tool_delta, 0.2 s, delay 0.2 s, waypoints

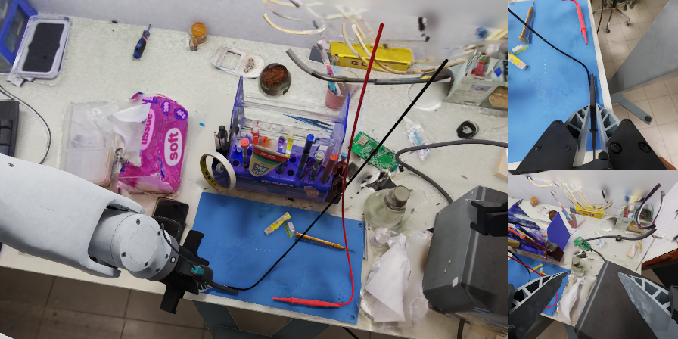R 345 526 171, -3 83 56, 100 -1 7, 82. L -92 775 89, 42 90 -13, -29 0 -96, 9. Camera 790, 0 92 39, 100 0 0

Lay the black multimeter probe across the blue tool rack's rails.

L509500482501499500496
